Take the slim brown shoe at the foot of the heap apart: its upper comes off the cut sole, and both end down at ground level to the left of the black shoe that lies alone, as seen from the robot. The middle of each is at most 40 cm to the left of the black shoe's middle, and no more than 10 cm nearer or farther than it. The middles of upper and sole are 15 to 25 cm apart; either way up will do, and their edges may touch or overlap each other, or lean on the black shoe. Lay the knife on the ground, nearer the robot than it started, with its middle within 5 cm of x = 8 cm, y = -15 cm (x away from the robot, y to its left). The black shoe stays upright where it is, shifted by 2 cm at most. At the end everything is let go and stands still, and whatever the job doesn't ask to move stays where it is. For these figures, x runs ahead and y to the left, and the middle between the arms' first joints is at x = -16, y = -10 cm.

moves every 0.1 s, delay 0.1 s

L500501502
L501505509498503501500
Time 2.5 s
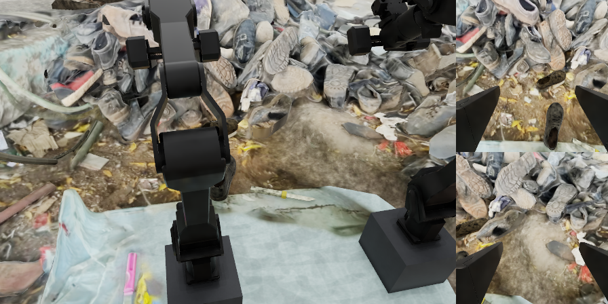C540 R587588446488565575599499517087 L468586424485562577598498520087

L502510520496506502500
L502515530495508503500
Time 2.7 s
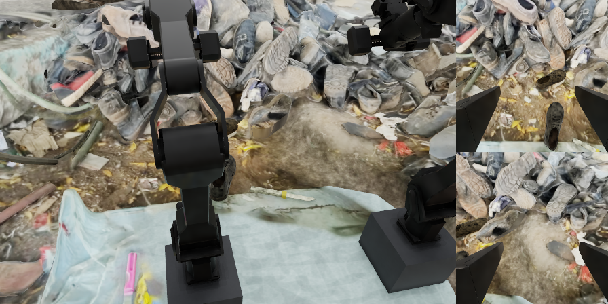C540 R587588446488565575599499517087 L468587426487563576598499517086

L503522537494510504500
L504529543493512504500
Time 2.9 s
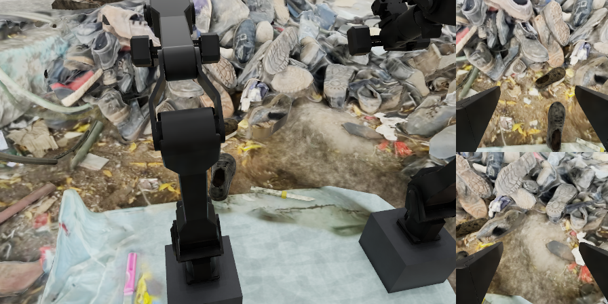C540 R587588446488565575599499517087 L468591433490566575599502511086

L505537547492514505500
L506544550492515505500
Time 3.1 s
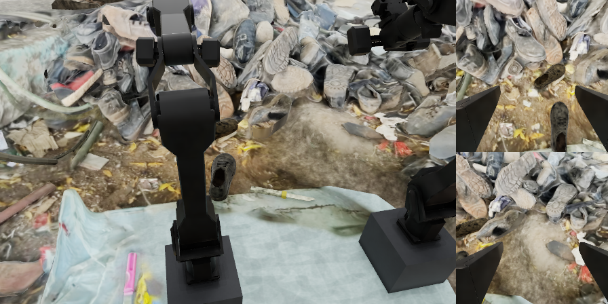C540 R587588446488565575599499517087 L469598441495570572600505502086

L507552550491517505500
L508559548491517504500
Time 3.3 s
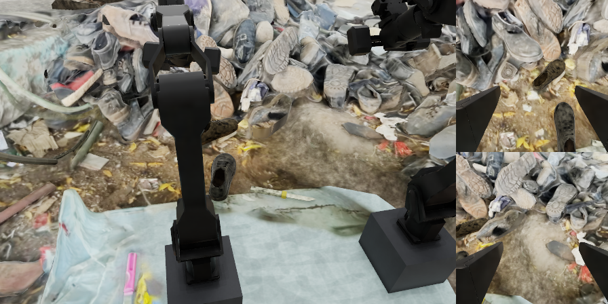C540 R587588446488565575599499517087 L470607451500574568599508491086

L509564544492517503500
L510569539493517503500
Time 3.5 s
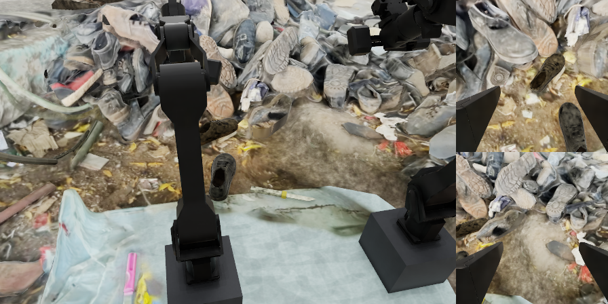C540 R587588446488565575599499517087 L471620460506578562597510478086

L511570534494517502500
L511568528494516502500
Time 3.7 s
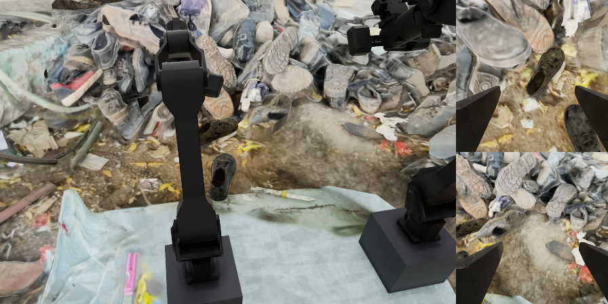C540 R587588446488565575599499517087 L473634467512581557594510466086

L510565521495514501500
L510557515496512501500
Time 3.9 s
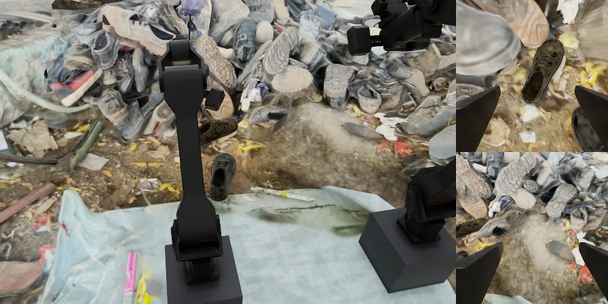C540 R587588446488565575599499517087 L475648472518583552589509456086

L508548510497510501500
L506535506498507501500
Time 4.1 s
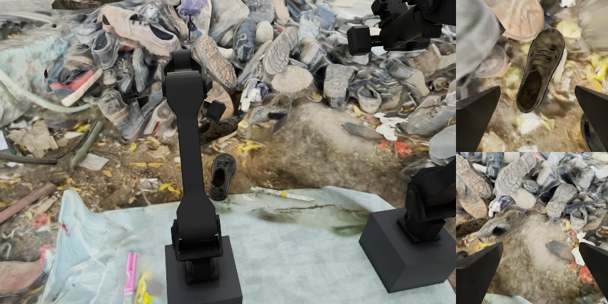C540 R587588446488565575599499517087 L477659475521585548586508449086

L504521503499504500500
L501508502
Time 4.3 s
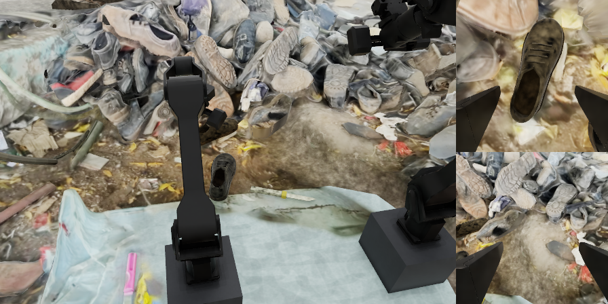C540 R587588446488565575599499517087 L478666475523586546583507445086

hold
hold
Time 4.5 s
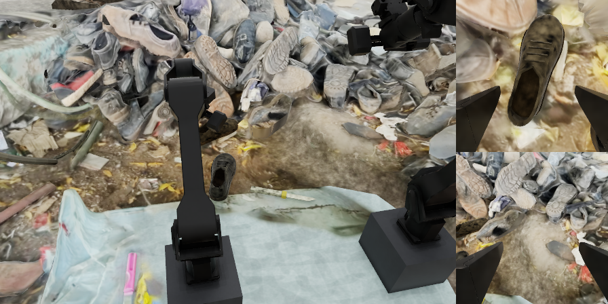C540 R587588446488565575599499517087 L478667476524586546583507444086

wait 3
L502502505500503500488
L503505510500505500488
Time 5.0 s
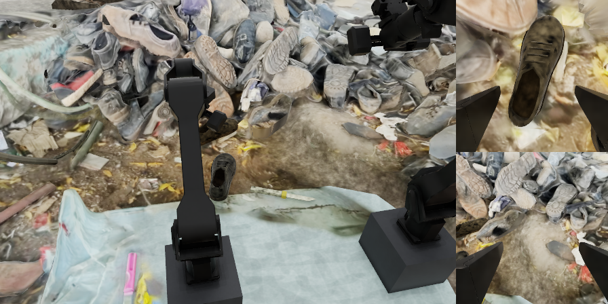C540 R587588446488565575599499517087 L478667476524586546582507444082

L502508510500506500500
L502510508500506500500
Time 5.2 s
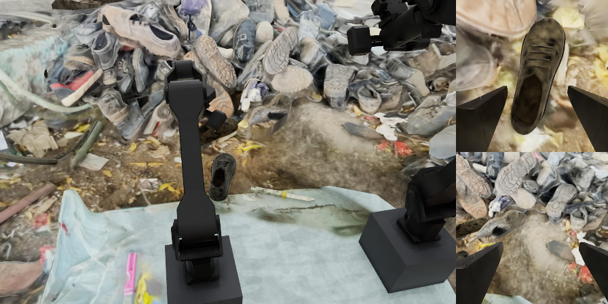C540 R587588446488565575599499517087 L479668478526586545580507441073

L501511507500506500500
L501512506500506500500
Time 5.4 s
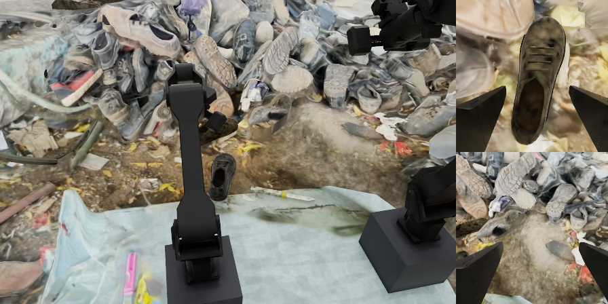C540 R587588446488565575599499517087 L480670480528586544578507437073

L501513505500505500500
L501513504500503500500
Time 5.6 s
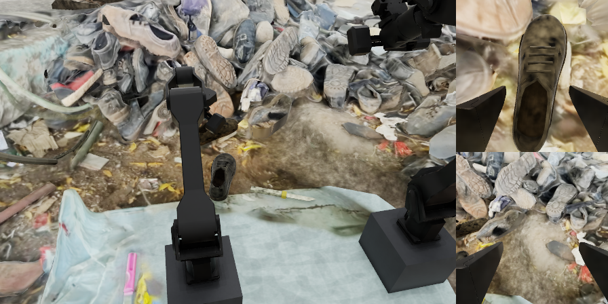C540 R587588446488565575599499517087 L480673481529586543575507434073

L501512502
L500509501
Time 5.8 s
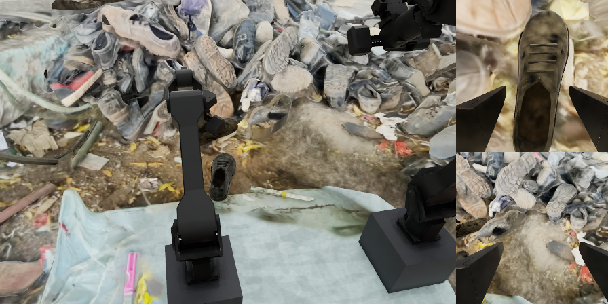C540 R587588446488565575599499517087 L480675482530586542574507433073

L500507500500500500460
L499502500500500500460
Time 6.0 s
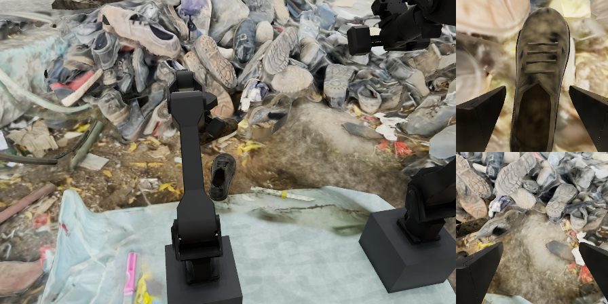C540 R587588446488565575599499517087 L480677482530585542574507433066

L499500500500500500460
L500500500500500499460
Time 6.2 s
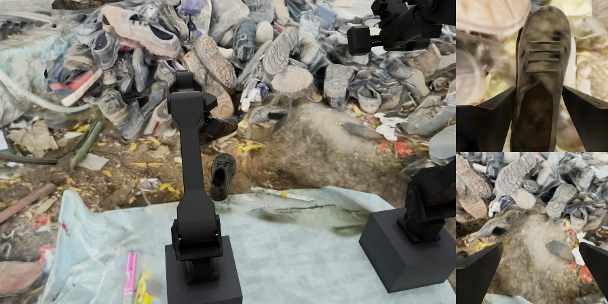C540 R587588446488565575599499517087 L480677482530585542574507433047

L500500500500500499460
L499500500500500500460
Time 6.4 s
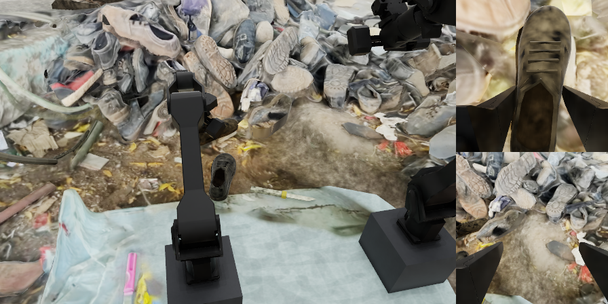C540 R587588446488565575599499517087 L480677482531585542574507433047

L500495496500498500490
L501491490500497500490
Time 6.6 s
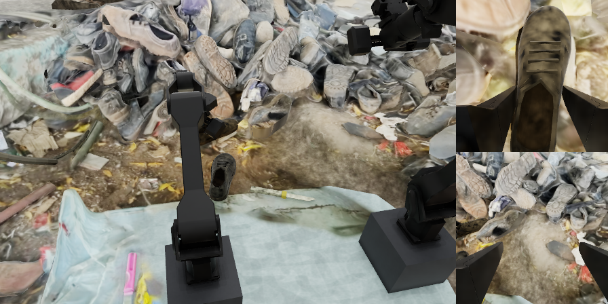C540 R587588446488565575599499517087 L480677481531585542574506433047

L500481479500494500490
L496472472500491500490
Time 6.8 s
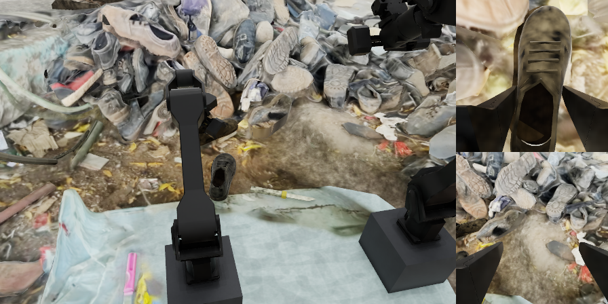C540 R587588446488565575599499517087 L480675478529586543576506435047

L491466465500488500490
L487464462501487500490
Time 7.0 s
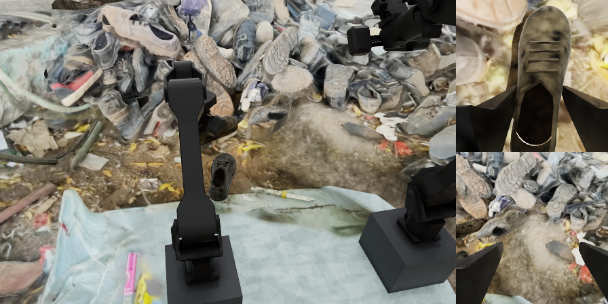C540 R587588446488565575599499517087 L479668472526586544580507440047

L481464461501486500490
L479465461500486500490
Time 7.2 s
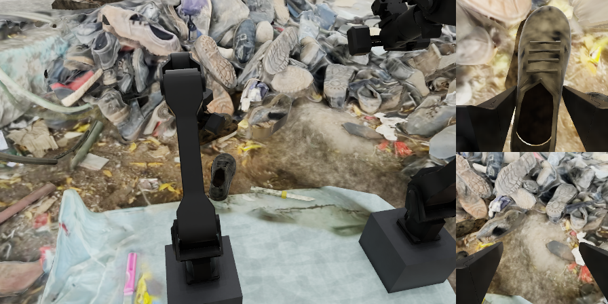C540 R587588446488565575599499517087 L476661465521586547585507448047

L476467462500487500490
L474467463500487500490
